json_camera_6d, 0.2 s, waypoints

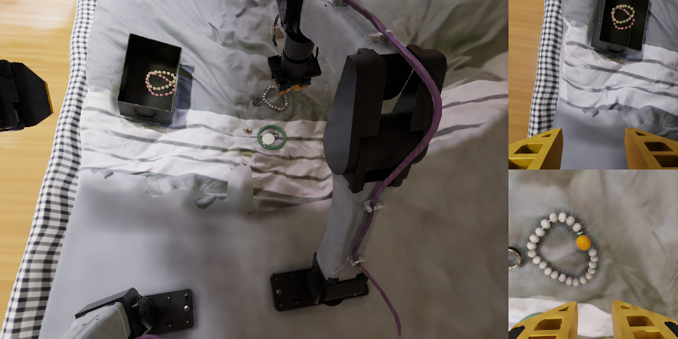R 86 -201 636, 1 22 97, 98 -22 4, 18. L -271 -77 294, -13 -18 98, 99 -10 11, 39. Camera 591, 8 -33 -94
{"right": {"position": [0.086, -0.201, 0.636], "rotation": [-0.219, -0.951, 0.220, 0.976, -0.216, 0.037], "gripper": 0.018}, "left": {"position": [-0.271, -0.077, 0.294], "rotation": [-0.081, -0.979, -0.189, 0.988, -0.104, 0.114], "gripper": 0.039}}

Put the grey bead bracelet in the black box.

{"right": {"position": [0.085, -0.198, 0.648], "rotation": [-0.047, -0.973, 0.227, 0.998, -0.056, -0.030], "gripper": 0.018}, "left": {"position": [-0.271, -0.077, 0.294], "rotation": [-0.083, -0.979, -0.188, 0.988, -0.105, 0.113], "gripper": 0.038}}
